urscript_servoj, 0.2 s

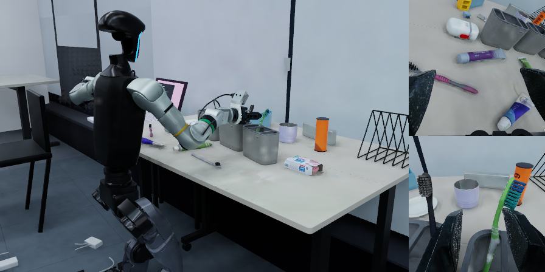R joints -41 -26 18 3 40 25 -29, 453 -134 149, 99 1 -12, 1 -100 0, 39. L joints 24 65 56 23 -52 40 -70, 207 397 163, 87 -36 -35, -22 -89 39, 82. Camera -510 -1138 450, 56 78 -27, 81 -59 -1
servoj([-0.7162, -0.4567, 0.3096, 0.0502, 0.7050, 0.4425, -0.5081]) # right
rq_move(134) # right
servoj([0.4128, 1.1419, 0.9788, 0.3958, -0.9106, 0.7023, -1.2249]) # left
rq_move(0) # left

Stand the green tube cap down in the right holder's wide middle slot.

servoj([-0.7088, -0.4569, 0.3116, 0.0337, 0.7031, 0.4425, -0.5144]) # right
rq_move(131) # right
